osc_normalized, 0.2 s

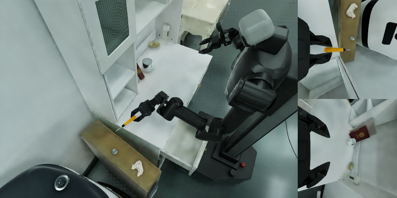R 375 -331 216, 78 23 -59, 27 -96 -3, 92. L 520 370 107, 52 42 -75, 86 -30 42, 20. Camera 160 805 1118, 28 -50 -82, -87 -49 0

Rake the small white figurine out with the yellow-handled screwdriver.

[0.000, 0.000, 0.000, 0.000, 0.000, 0.000, -1.00, -0.076, -0.302, -0.002, 0.113, -0.007, -0.223, 1.00]
